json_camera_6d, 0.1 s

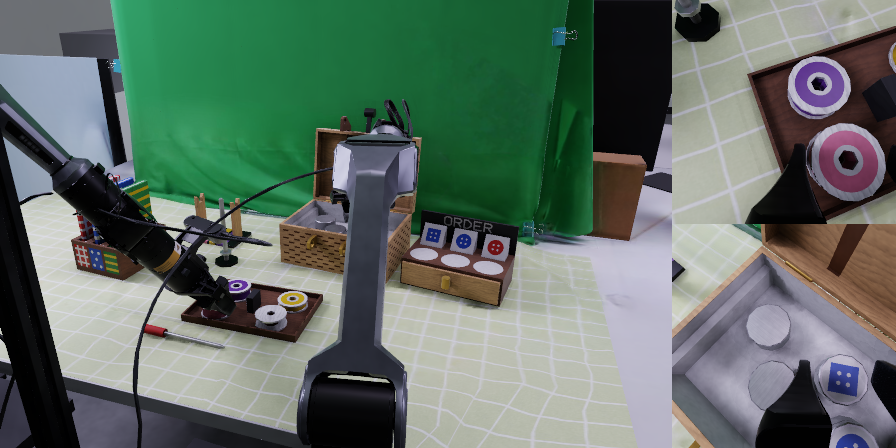R 49 -21 1069, -17 52 84, 96 -11 26, 51. L -199 124 880, 38 57 73, 77 23 -59, 62. Camera 490, 0 -92 -39
{"right": {"position": [0.049, -0.021, 1.069], "rotation": [-0.226, -0.846, 0.484, 0.959, -0.107, 0.262], "gripper": 0.051}, "left": {"position": [-0.199, 0.124, 0.880], "rotation": [0.507, -0.786, 0.354, 0.773, 0.234, -0.589], "gripper": 0.062}}

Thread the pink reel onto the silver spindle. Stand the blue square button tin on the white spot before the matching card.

{"right": {"position": [0.050, -0.001, 1.079], "rotation": [-0.238, -0.843, 0.481, 0.955, -0.115, 0.272], "gripper": 0.051}, "left": {"position": [-0.200, 0.129, 0.882], "rotation": [0.517, -0.775, 0.363, 0.778, 0.248, -0.578], "gripper": 0.061}}
